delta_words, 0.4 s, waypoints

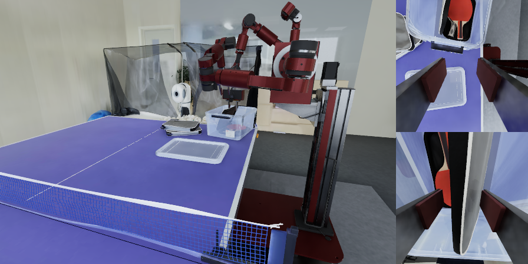R 269 302 1624, 1 100 0, -86 1 52, 52. L 170 148 1342, 20 95 25, 93 -10 -37, 42. Camera 482, 0 29 96, 100 0 0

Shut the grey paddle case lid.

R right 17 down 15 near 11 open 10 L right 1 down 3 tipaway 0 close 1
